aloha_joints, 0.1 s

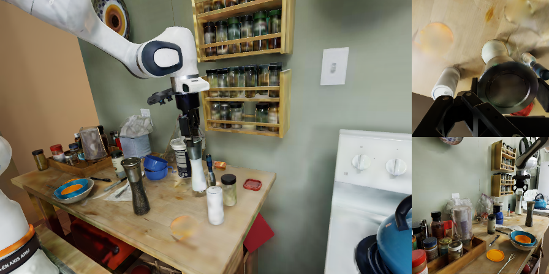R joints -30 -3 9 -127 0 125 47, 483 -190 227, 0 0 -100, 94 34 0, 68. Camera -53 -612 467, 78 54 -32, 54 -84 -9
[-0.529, -0.058, 0.152, -2.224, 0.001, 2.182, 0.826, 0.78]

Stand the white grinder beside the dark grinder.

[-0.528, -0.060, 0.149, -2.225, 0.012, 2.176, 0.821, 0.33]
